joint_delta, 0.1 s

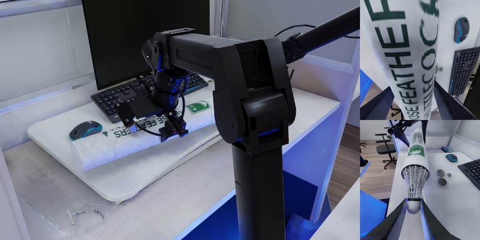R joints 12 100 67 -20 -57 -51, 367 -79 94, 13 88 -45, 99 -15 1, 27. L joints -20 100 93 -58 -6 -100, 405 169 110, 38 -6 -92, 91 -15 39, 67. Camera -117 614 516, 62 -62 -49, -71 -70 0

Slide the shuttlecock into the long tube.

R515507503519509522498 L500501501500510503460
